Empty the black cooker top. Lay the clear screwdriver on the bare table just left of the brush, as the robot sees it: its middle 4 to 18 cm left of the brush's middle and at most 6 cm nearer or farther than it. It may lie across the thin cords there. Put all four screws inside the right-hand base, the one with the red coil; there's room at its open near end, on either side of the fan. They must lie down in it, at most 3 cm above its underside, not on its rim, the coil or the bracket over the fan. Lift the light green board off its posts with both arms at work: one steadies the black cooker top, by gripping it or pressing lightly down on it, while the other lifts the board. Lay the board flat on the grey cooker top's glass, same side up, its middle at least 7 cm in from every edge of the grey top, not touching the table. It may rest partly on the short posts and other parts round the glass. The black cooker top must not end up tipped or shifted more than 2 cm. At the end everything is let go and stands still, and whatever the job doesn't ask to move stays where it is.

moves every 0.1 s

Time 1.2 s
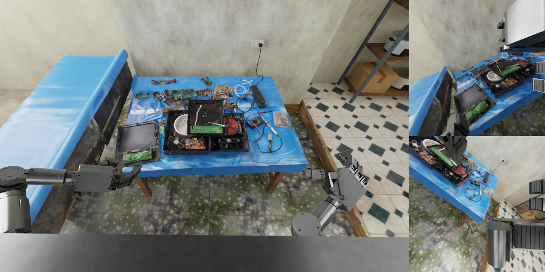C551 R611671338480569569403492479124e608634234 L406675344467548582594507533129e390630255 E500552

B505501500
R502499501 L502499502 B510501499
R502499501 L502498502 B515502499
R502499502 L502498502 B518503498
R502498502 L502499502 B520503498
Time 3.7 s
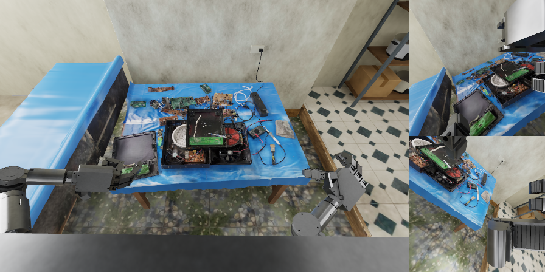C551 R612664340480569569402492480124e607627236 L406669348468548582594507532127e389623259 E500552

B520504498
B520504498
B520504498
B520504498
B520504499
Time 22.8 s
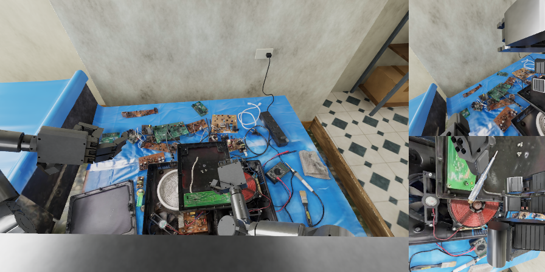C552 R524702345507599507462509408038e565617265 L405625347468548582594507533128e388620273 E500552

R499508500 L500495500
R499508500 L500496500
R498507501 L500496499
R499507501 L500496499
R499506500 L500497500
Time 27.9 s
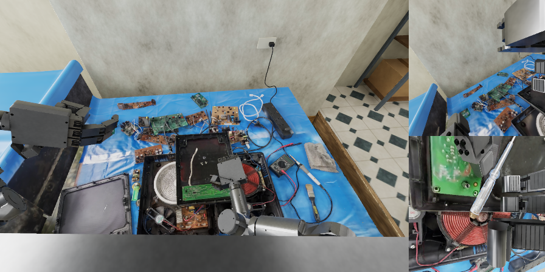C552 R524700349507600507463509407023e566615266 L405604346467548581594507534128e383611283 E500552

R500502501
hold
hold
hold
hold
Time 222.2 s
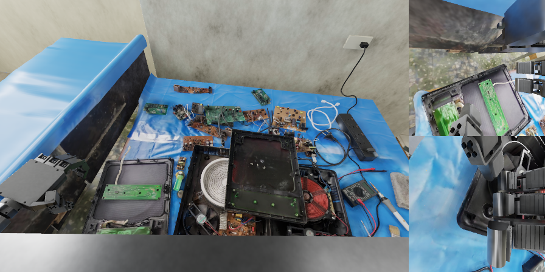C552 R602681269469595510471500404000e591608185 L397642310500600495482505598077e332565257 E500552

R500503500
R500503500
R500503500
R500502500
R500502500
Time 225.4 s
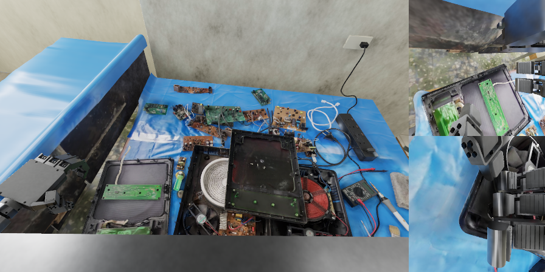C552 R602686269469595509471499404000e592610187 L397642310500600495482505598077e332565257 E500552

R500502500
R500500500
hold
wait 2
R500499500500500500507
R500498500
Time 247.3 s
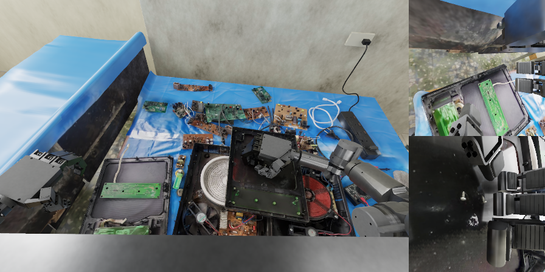C552 R545671345467593483562507422000e611614279 L396638310500600495483505598077e329562255 E500552

hold
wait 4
R500493500
R500485500
R502484498
R502485497
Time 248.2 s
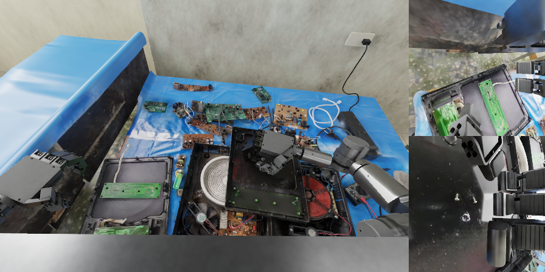C552 R545665345467593483562508422000e613617273 L396638310500600495483505598077e329562255 E500552

R505490494500502499500
R508496490500504499500
R509499488500504500500
R508499488500504500500
R507498489500504500500
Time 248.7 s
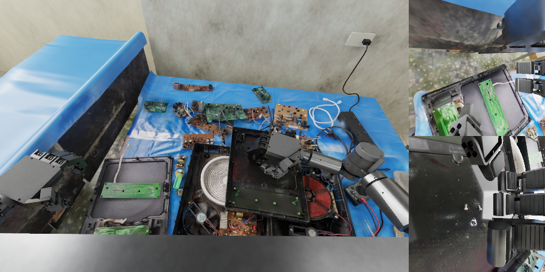C552 R549662340466593485557507418000e618622261 L396638310500600495483505598077e329562255 E500552

R508500489500504500500
R508501489500504499500
R508502488500504499500
R509502488500504500500
R509502488499504500500
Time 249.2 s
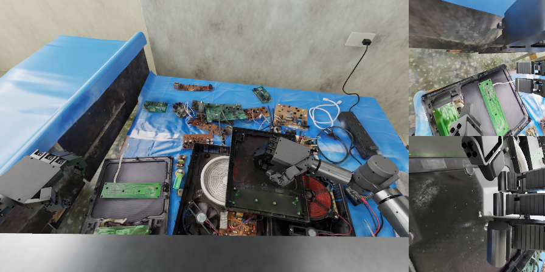C552 R553662335466593488551507414000e620625249 L396638310500600495483505598077e329562255 E500552

R507501489500504500500
R507501489500504500500
R508501489500504500500
R509502488500504500500
R508502488499504500500
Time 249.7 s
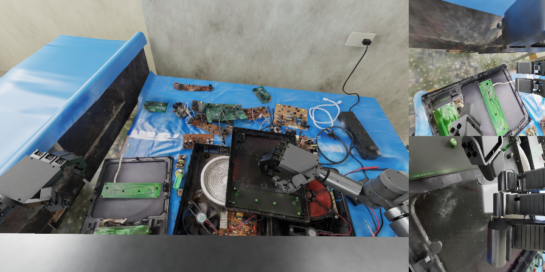C552 R557662329465593490544507410000e622626239 L396638310500600495483505598077e329562255 E500552

R508501488499504500500
R508501489500503500500
R508502489500503500500
R508501489500504500500
R508501488500504500500
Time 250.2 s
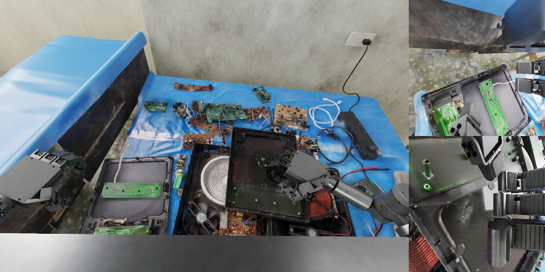C552 R561662323464593492538507408000e622626229 L396638310500600495483505598077e329562255 E500552

R508501488500504500500
R508501488500504500500
R507501489499504500500
R507502489499504500500
R508501488500504500500
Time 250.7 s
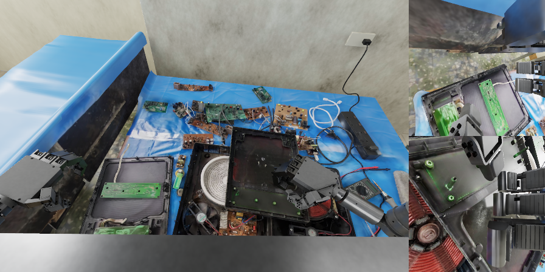C552 R566662317464593494531506405000e621625219 L396638310500600495483505598077e329562255 E500552

R508501488500504500500
R508501488500504500500
R508501488500504500500
R507501489499504500500
R507501489499504500500
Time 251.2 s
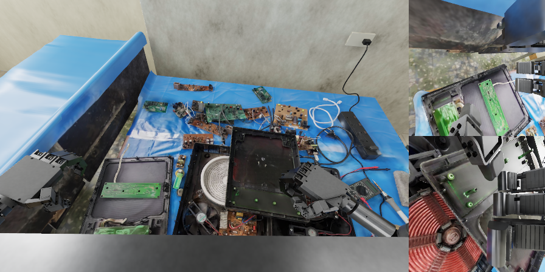C552 R570662311464593497524506403000e618623209 L396638310500600495483505598077e329562255 E500552

R508501489500504500500
R508501488500504500500
R508501488500504500500
R508501488500504500500
R507501489500504500500
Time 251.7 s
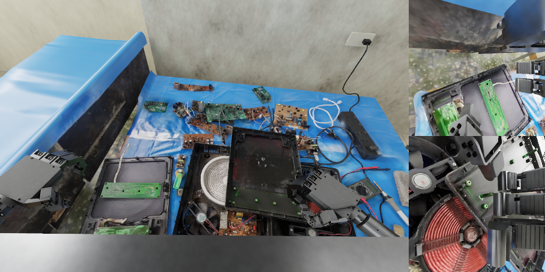C552 R574663305464593500516506402000e615620201 L396638310500600495483505598077e329562255 E500552

R507501489499504501500
R507501488499504501500e497493486
R508501488500504500500
R508501488500504500500
R508501488500504500500
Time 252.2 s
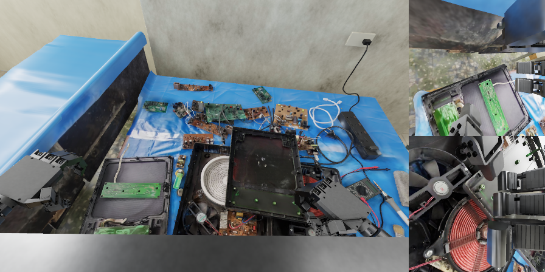C552 R578663299464593502509506401000e611617194 L396638310500600495483505598077e329562255 E500552

R507500489500503500500
R507501489499503500500
R507501489500504500500
R508501488500504500500
R508500488499504501500
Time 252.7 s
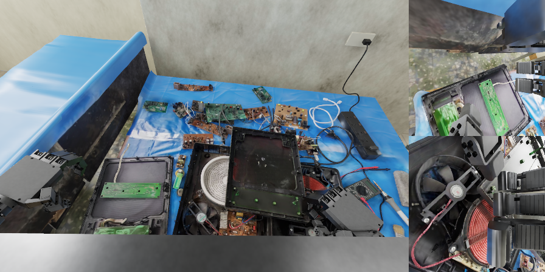C552 R582663293464593504502506400000e607613188 L396638310500600495483505598077e329562255 E500552

R508501488500504500500
R507501489500504500500
R507500489500504501500
R507501489500504500500
R507501488500504500500
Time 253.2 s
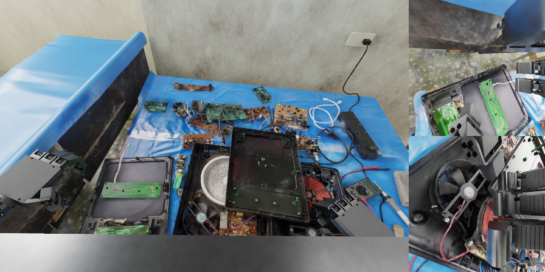C552 R586663287465593508495506400000e602610183 L396638310500600495483505598077e329562255 E500552

R508501488500504500500
R508501488499504500500
R507501490499504501500
R507501490500504501500
R508500489500504500500
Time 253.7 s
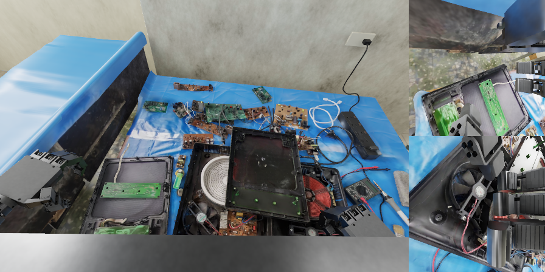C552 R590663282465593510488506401000e597606180 L396638310500600495483505598077e329562255 E500552

R508500488500504500500
R508501488500504500500
R508501488500504500500
R507501489500504500500e485498499
R507502490500504500500e483499501
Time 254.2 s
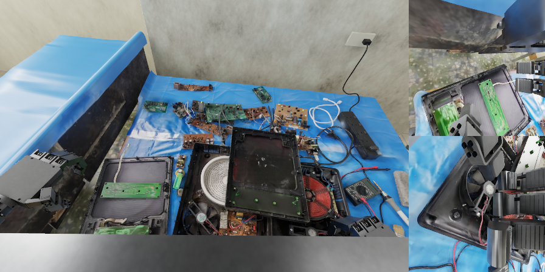C552 R594663275467594512480505402000e592603178 L396638310500600495483505598077e329562255 E500552

R507504490500505500500
R508504489500505500500
R508504489500505500500
R508505489499505500500
R506504490499504501500
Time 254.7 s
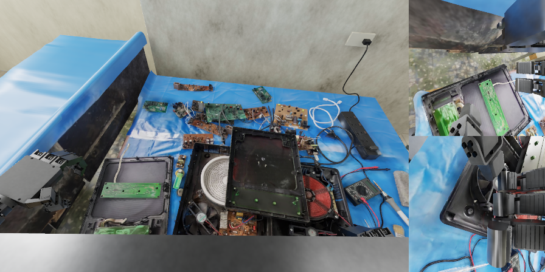C552 R598665271468594514473505404000e587602178 L396638310500600495483505598077e329562255 E500552

R504507493e490504505
R504511494499501500500e492507508
R503512496498500499500
R503510496
R502509497
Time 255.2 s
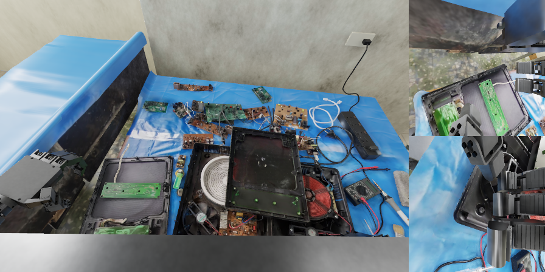C552 R600670267468594512471503404000e585604180 L396638310500600495483505598077e329562255 E500552

R500509499499500500500
R500509500
R500509500
R500508500499500500500e496505505
R500506500e496504505
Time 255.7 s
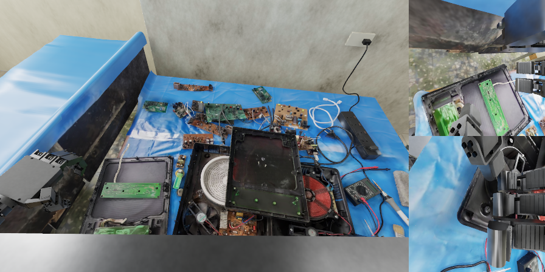C552 R600674266468594511471501404000e586606181 L396638310500600495483505598077e329562255 E500552

R500505500
R500505500
R500505500499500499500
R500505500
R500505500
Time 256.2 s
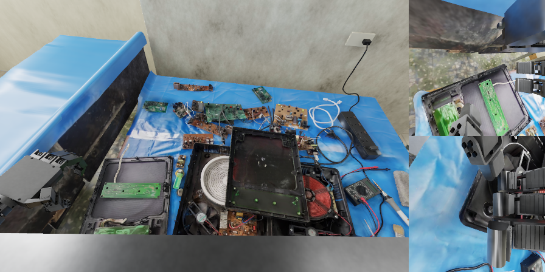C552 R600677266469595510471501404000e585607182 L396638310500600495483505598077e329562255 E500552

R500504500
R500503500
R500503500
R500503500
R500503500499500500500
